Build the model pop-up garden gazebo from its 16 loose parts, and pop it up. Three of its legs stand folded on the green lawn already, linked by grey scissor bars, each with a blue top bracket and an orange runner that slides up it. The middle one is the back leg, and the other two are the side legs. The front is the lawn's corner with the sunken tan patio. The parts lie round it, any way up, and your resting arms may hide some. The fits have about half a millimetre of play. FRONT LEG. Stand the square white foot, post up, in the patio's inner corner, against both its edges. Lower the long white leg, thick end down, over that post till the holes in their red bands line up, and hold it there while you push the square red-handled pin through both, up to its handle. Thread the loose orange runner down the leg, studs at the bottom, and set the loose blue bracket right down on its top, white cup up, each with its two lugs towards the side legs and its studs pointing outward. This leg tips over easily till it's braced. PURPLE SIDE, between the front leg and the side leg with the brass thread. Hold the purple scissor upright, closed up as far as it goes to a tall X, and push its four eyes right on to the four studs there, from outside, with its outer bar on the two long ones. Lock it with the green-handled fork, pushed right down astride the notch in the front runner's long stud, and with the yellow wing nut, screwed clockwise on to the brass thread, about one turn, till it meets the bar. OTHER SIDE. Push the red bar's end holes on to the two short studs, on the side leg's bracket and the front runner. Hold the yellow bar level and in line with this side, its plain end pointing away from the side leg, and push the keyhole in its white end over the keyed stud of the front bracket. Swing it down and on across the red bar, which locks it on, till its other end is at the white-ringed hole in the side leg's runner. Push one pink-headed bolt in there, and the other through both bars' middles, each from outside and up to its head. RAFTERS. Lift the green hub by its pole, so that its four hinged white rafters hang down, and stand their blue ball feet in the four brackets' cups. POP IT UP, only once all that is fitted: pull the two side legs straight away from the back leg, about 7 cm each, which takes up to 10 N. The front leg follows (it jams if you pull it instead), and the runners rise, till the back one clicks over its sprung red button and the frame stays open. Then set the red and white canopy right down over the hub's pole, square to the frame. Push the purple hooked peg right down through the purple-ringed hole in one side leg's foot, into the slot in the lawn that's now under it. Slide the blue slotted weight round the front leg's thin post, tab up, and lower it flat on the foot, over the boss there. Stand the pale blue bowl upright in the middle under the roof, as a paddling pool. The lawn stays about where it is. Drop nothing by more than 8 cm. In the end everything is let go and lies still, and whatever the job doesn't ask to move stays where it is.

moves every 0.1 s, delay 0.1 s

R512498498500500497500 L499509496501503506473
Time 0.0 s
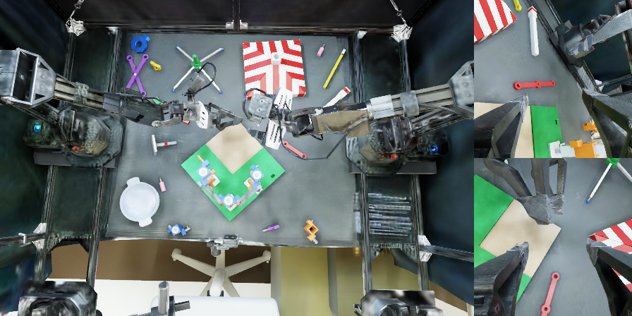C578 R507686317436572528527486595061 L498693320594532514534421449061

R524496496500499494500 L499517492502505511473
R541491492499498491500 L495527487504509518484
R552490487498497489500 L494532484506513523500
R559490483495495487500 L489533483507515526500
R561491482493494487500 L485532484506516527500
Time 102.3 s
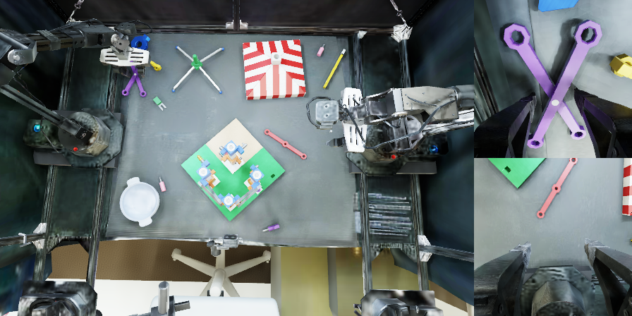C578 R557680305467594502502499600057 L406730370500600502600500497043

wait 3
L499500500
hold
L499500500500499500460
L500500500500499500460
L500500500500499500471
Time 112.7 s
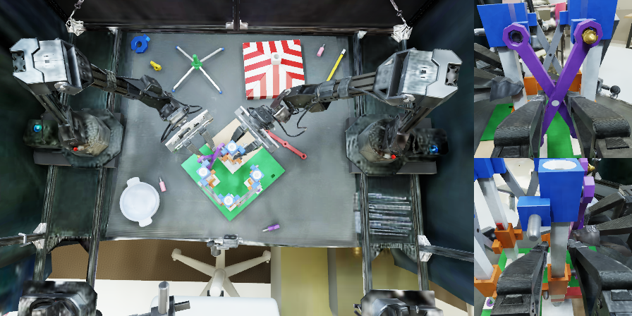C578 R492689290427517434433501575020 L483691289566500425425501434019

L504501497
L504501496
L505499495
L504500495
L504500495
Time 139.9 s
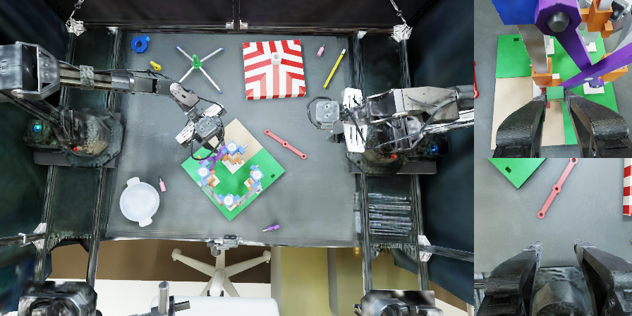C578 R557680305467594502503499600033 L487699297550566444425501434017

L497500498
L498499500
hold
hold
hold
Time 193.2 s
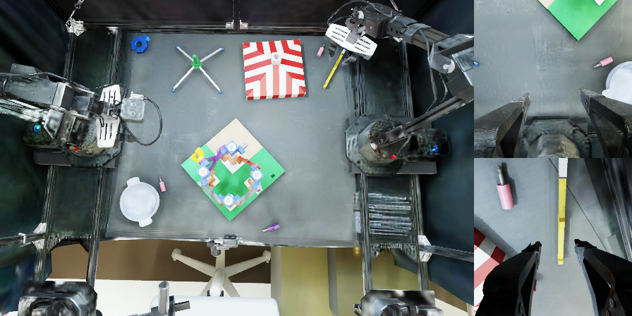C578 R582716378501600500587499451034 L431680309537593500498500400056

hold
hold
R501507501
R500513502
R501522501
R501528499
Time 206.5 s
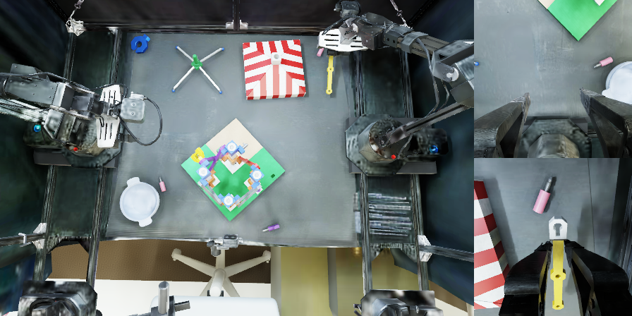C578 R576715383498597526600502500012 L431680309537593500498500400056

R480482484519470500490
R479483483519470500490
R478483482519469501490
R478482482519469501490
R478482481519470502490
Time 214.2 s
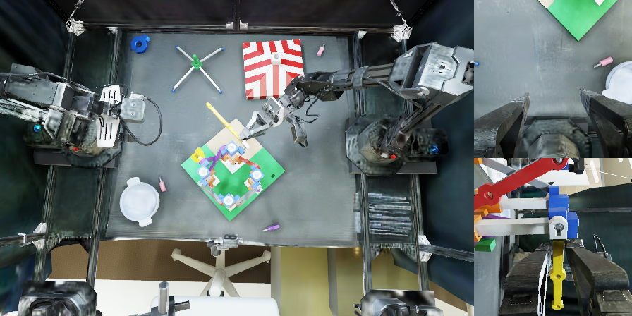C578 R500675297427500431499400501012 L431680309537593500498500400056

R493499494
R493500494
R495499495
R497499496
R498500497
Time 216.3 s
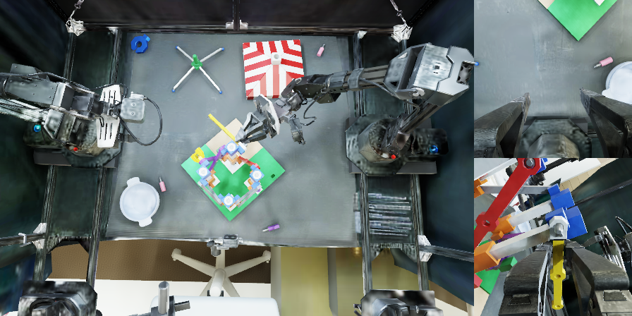C578 R498677296427500432471410531012 L431680309537593500498500400056

R503504498484502485490
R502504499484502484490
R502503499484502484490
R503503499485502485490
R503503499485502485490
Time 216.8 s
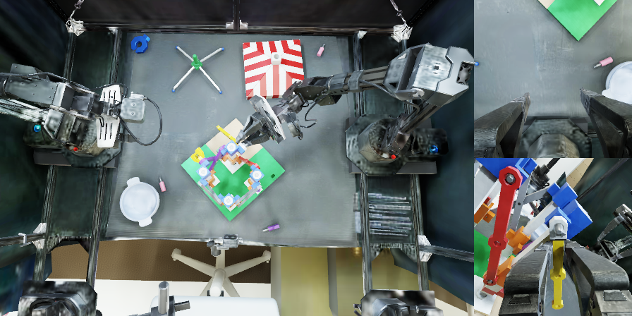C578 R499679295426501433451430553012 L431680309537593500498500400056

R503503499485502485490
R504503499485502484490
R503502498485501484490
R503502499485501485490
R504502498485501486490
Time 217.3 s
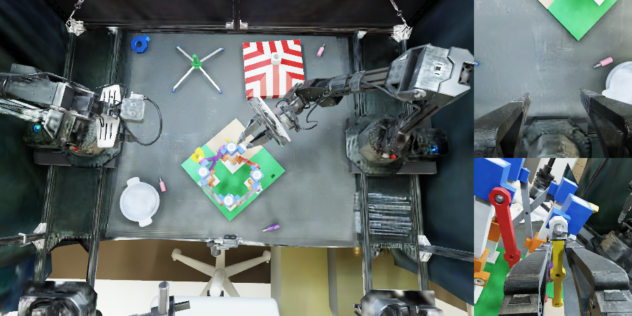C578 R500680294426502433438459567012 L431680309537593500498500400056

R504501498485501486490
R504501498484501485490
R504501498484501485490
R504500498484501485490
R503500499490501491490
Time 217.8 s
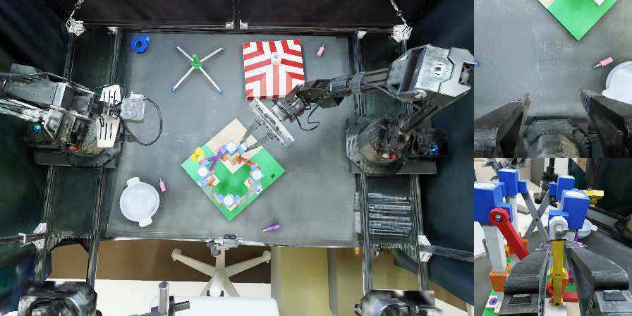C578 R501680293426502433433493574012 L431680309537593500498500400056

R502500500496501496490
hold
hold
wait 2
R501500500500501500514
R501501501500501499510
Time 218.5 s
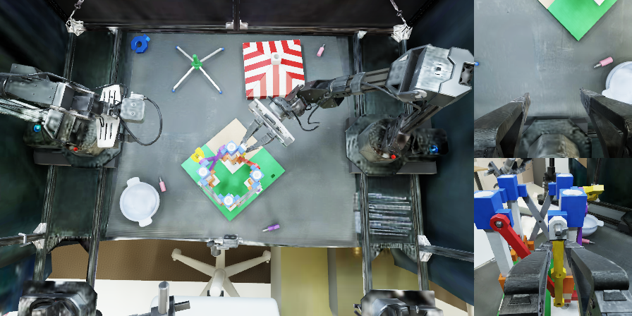C578 R501680292426502433433501574012 L431680309537593500498500400056

R501500501500501500507
R502498500
R502498500
R501497499
R506497505
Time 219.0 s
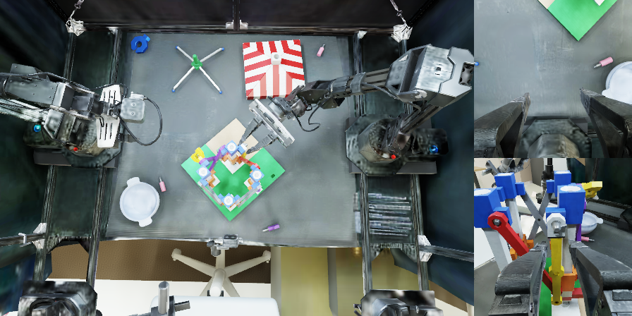C578 R501681293425503434434502575021 L431680309537593500498500400056

R511498511
R521500525501505496517
R529502536501511491517
R529505542501519486510
R527509542501524482500
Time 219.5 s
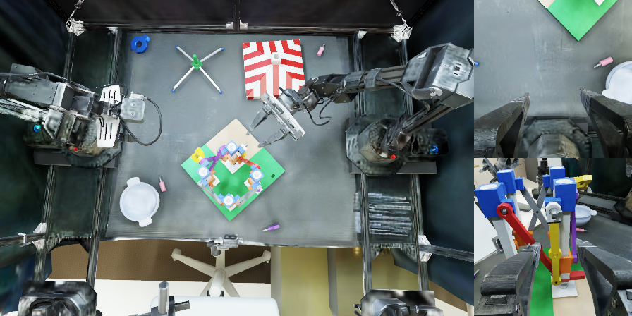C578 R509681300421508439440505580037 L431680309537593500498500400056

R526513540500527481500
R525514540499528482500
R524514542497530483500
R524515544496531484500
R525515544495532485500
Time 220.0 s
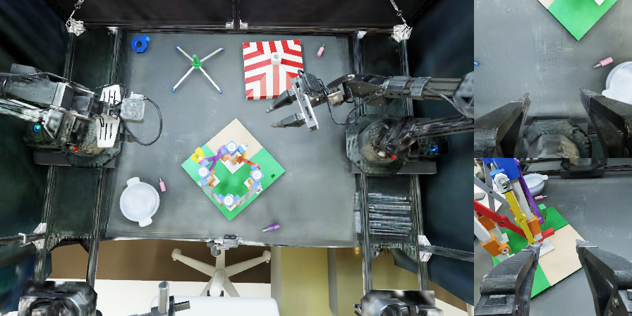C578 R520685317408530475480519596037 L431680309537593500498500400056

R526515545494532486500
R526515544494532488500
R526515544493532489500
R526517544491532489500
R526518543491532489500
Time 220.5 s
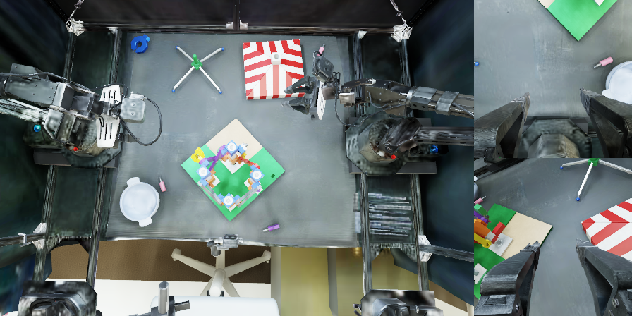C578 R531690335412546515530528591037 L431680309537593500498500400056

R527521542491532489500
R526522539491531488500
R525524537490531488500
R523524536491531488500
R521522536492531488500
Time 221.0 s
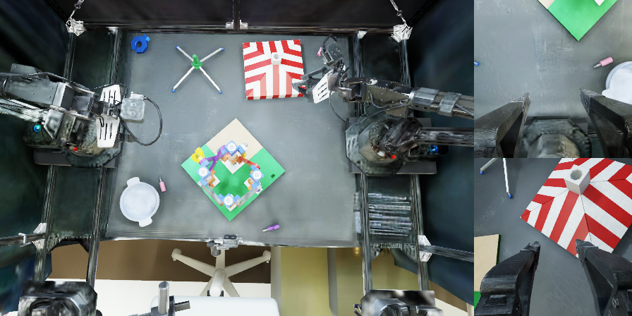C578 R544699352436563545574532560037 L431680309537593500498500400056

R520520536494530488500
R520520536496530488500
R521520536497531488500
R521519535499531487500
R520519535500531486500
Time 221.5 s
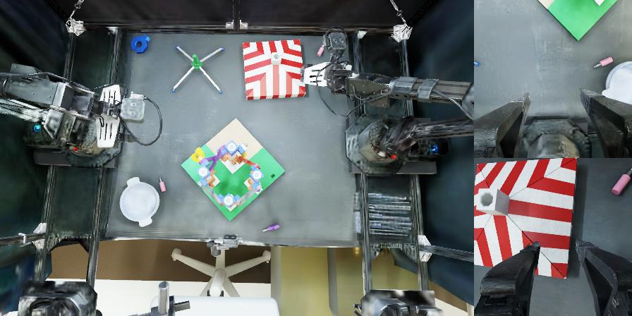C578 R555708367474575560596523513037 L431680309537593500498500400056

R520519534501530486500
R521518534503530486500
R519516531504529487500
R519514529505527488500
R516511524505521490500
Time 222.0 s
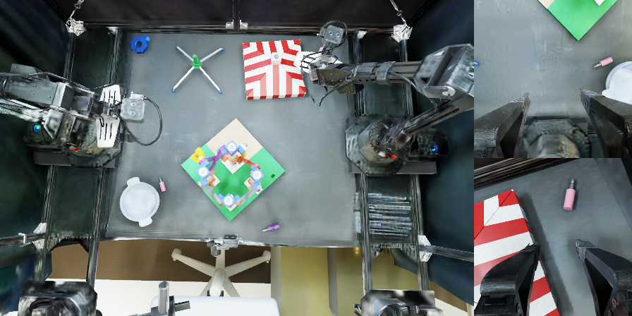C578 R564716379516575564595506469037 L431680309537593500498500400056

R513508520505516492500
R508504513504509495500
R505501509502505497500
R502499507
R502499506
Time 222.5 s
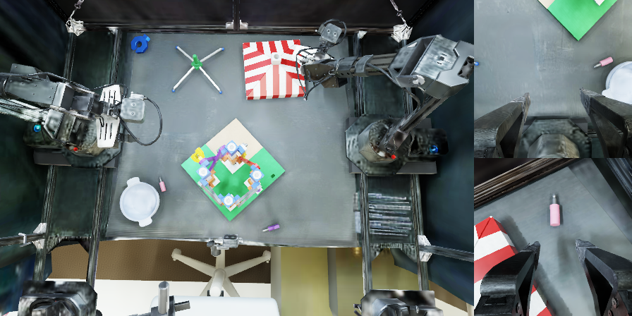C578 R567718383533571562588501453037 L431680309537593500498500400056

R501499505
R502500505
R501499505
R501499503
hold
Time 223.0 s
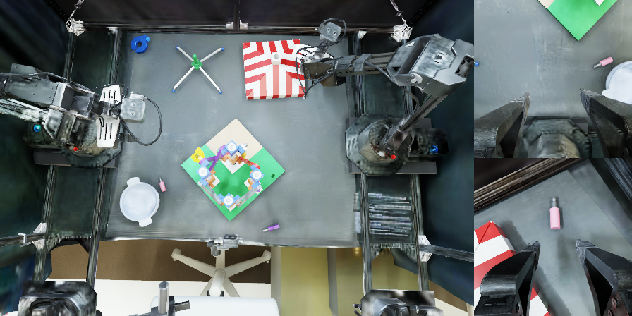C578 R568718384534571562588500452037 L431680309537593500498500400056

hold
hold
R502505504501499500500
R505511509
R507518515
R511523519501499500500
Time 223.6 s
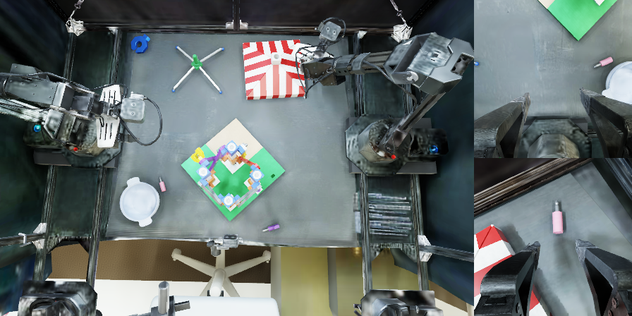C578 R568720387534570563588500453037 L431680309537593500498500400056

R511522518
R509519515
R506513510
R503510507
R501505504
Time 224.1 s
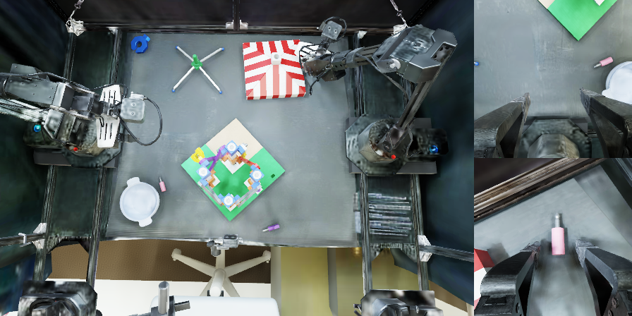C578 R572728394534569564588500453037 L431680309537593500498500400056

R499502501
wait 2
R500502499
R500502499
R501502499
R501502499
R501501499499500500462
R500502499499500500462
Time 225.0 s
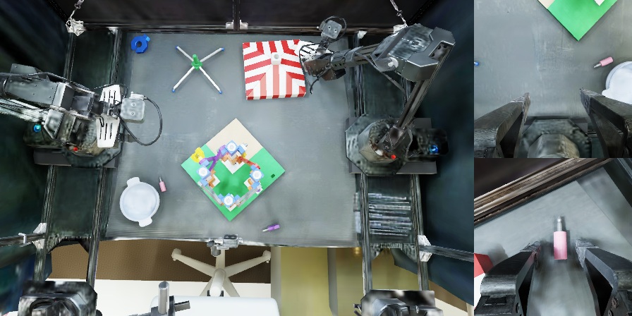C578 R572729395533569565589501454031 L431680309537593500498500400056

R502502498499500500476
R502502498499501500487
R502501498499501499487
R503502498499501499487
R503501498
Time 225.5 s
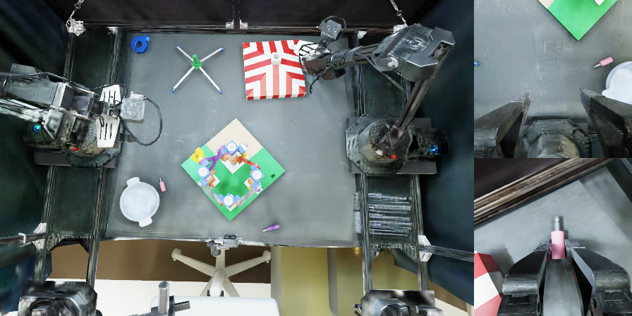C578 R572729395533569565589501454013 L431680309537593500498500400056

R502502498
R502502498
R502501498
R502501498
R502502498
R502502498
R502501498
R502494498
R501486499
R496470495500495504490
R490454492501489508490
R483452482502480512490
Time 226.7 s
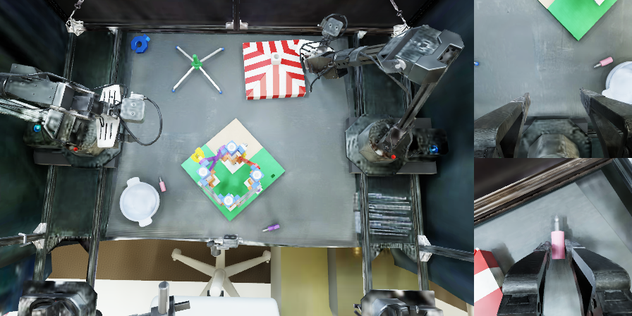C578 R572724394530571564590501457013 L431680309537593500498500400056

R480458475502473515490
R475467468501468515490
R473474464501467514490
R471483459500466511490
R471488457499465510490
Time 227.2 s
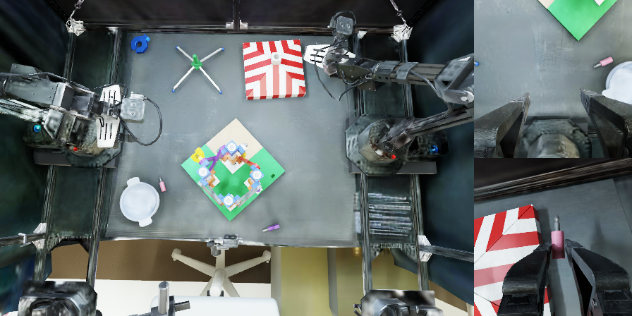C578 R562710382487572568598521496013 L431680309537593500498500400056

R470493454498464508490
R470497453497464507490
R471499452496465505490
R470499452495465505490
R470500451494465505490
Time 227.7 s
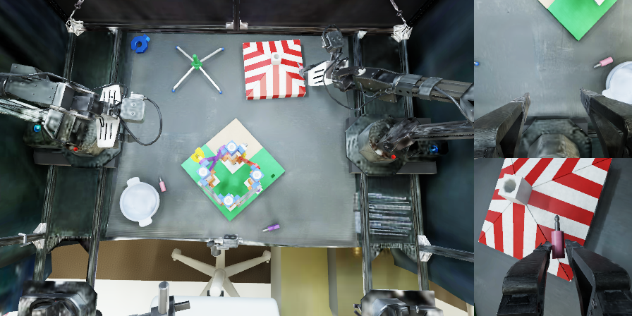C578 R548708362448572546584533543013 L431680309537593500498500400056

R472499452494465504490
R472500452493465504490
R472499454492465503490
R472497457491466503490
R472497458491466503490
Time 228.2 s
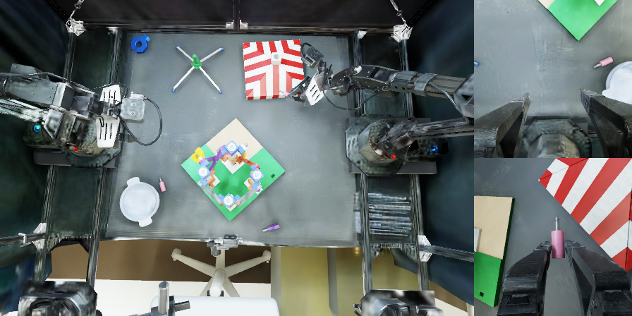C578 R536708342430571505550544575013 L431680309537593500498500400056

R474497459491465504490
R474496458491464504490
R475496459490464504490
R476497460490465503490
R477500461490465503490
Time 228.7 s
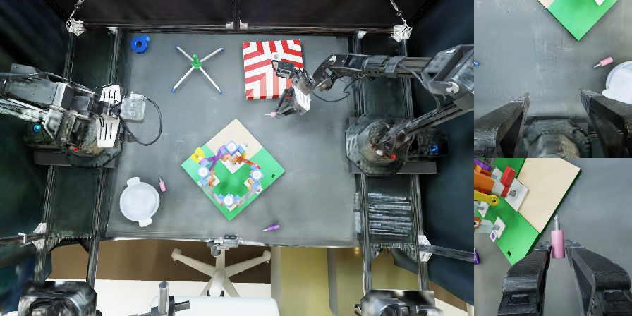C578 R526709325437566459507557582013 L431680309537593500498500400056

R478501462490465504490
R479504462490464503490
R480505463490465503490
R478505464492470503490
R477503464493474504490
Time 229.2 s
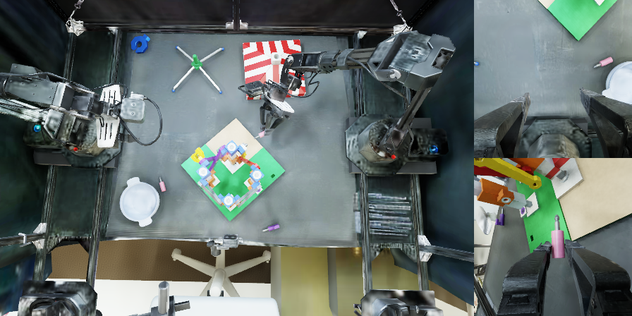C578 R517712310466555424468569565013 L431680309537593500498500400056

R479500472496483503490
R483497479498490503490
R489495489499496503490
R494494493499498503490
R496493495
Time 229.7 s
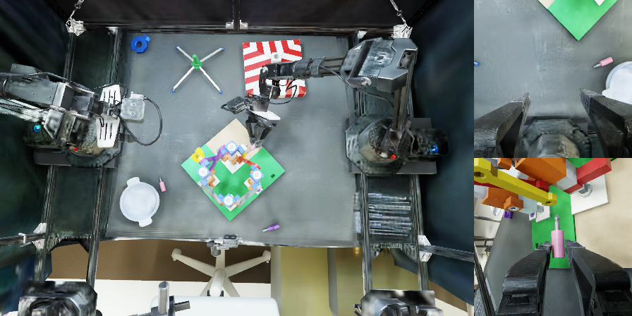C578 R511714302481552416455571554013 L431680309537593500498500400056

R496494495
R496494495
R496493496
R497494496
R498495497
R499496500
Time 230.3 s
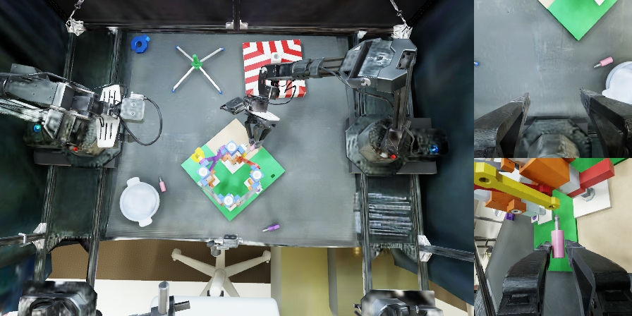C578 R510713301481550416455571553013 L431680309537593500498500400056

R499497500
R499498500
R499498500
R500498500
hold
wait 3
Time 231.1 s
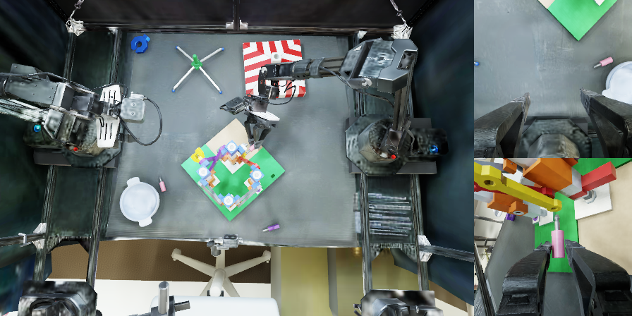C578 R510712300480550416454571553013 L431680309537593500498500400056

hold
R499499498
R499498496501500499490
R499498496
R500499498
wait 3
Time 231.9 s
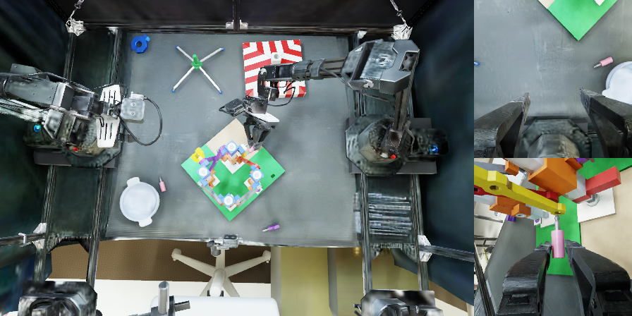C578 R510712299481551416453570553013 L431680309537593500498500400056

hold
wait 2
R498501499
R496501498
R495500496
R495501495
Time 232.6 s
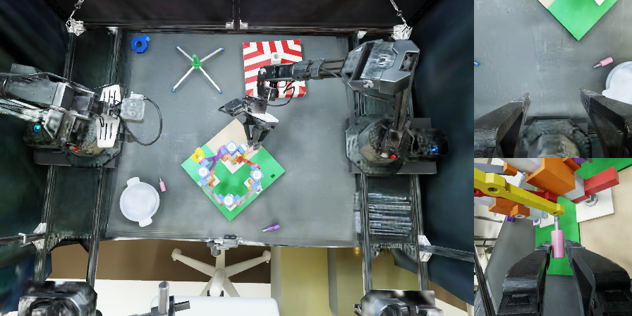C578 R509712299481552417454570554013 L431680309537593500498500400056

R494501494
R493502493
R500500500
R500500500500500500490
hold
